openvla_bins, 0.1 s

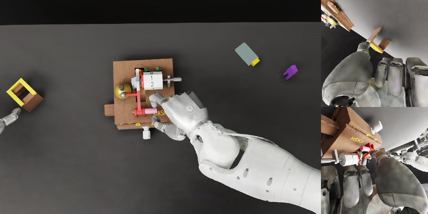R -16 11 942, -52 -1 85, 5 100 4, 20, tips -48 -77 194, -43 -104 192, -23 -75 100, -5 -78 94, 15 -85 83. L -416 -8 982, 48 -34 81, -74 -66 15, 70, tips -52 59 199, -51 141 199, -17 77 102, 2 78 96, 21 80 84. Camera 1026, 0 -23 -97

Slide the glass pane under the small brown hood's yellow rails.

128 128 128 128 128 128 61 128 128 128 128 128 128 128 128 128 128 128 128 128 128 128 129 128 129 128 128 128 190 128 128 128 128 128 128 128 128 128 128 128 128 128 128 128
